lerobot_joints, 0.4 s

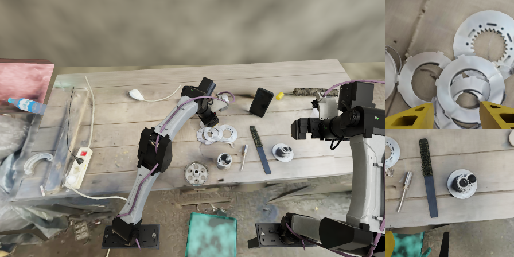R joints -12 76 97 -84 -5 -11, 270 -332 312, 46 0 -89, 0 -100 0, 94. L joints -31 143 137 -62 13 30, 467 -33 100, 19 -38 -91, -89 -45 0, 35. Camera -83 47 898, 53 1 -85, -1 -100 -1
{"right_j1.pos": -12.1, "right_j2.pos": 76.4, "right_j3.pos": 97.0, "right_j4.pos": -84.0, "right_j5.pos": -5.3, "right_j6.pos": -10.8, "right_grip.pos": 100, "left_j1.pos": -30.9, "left_j2.pos": 143.2, "left_j3.pos": 136.9, "left_j4.pos": -62.4, "left_j5.pos": 13.3, "left_j6.pos": 29.9, "left_grip.pos": 37}

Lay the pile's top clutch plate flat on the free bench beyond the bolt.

{"right_j1.pos": -12.1, "right_j2.pos": 76.4, "right_j3.pos": 97.0, "right_j4.pos": -84.0, "right_j5.pos": -5.3, "right_j6.pos": -10.8, "right_grip.pos": 100, "left_j1.pos": -30.1, "left_j2.pos": 145.2, "left_j3.pos": 136.8, "left_j4.pos": -60.2, "left_j5.pos": 17.9, "left_j6.pos": 37.7, "left_grip.pos": 38}
